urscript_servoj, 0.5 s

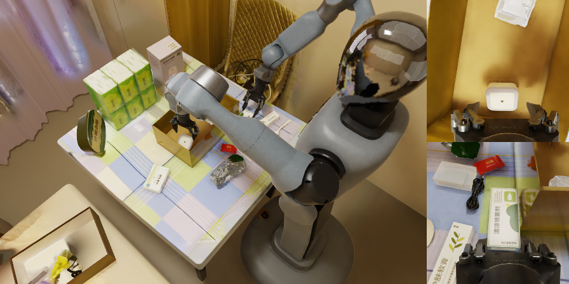R joints -128 -52 52 95 64 8 -30, 422 -156 30, -4 50 -87, 100 6 -1, 53. L joints 122 79 -54 -80 -85 32 37, 536 144 83, 1 2 -100, -98 -22 -1, 83. Camera -27 612 1170, 35 -41 -84, -76 -66 0
servoj([-2.2270, -0.9112, 0.9086, 1.6523, 1.1162, 0.1462, -0.5322]) # right
rq_move(124) # right
servoj([2.1233, 1.3872, -0.9498, -1.3913, -1.4801, 0.5498, 0.6509]) # left
rq_move(50) # left

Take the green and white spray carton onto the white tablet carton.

servoj([-2.0371, -0.7978, 0.9226, 1.8637, 1.0804, 0.1766, -0.5860]) # right
rq_move(225) # right
servoj([1.8024, 1.1787, -0.9668, -1.6889, -1.5030, 0.4982, 0.6953]) # left
rq_move(67) # left
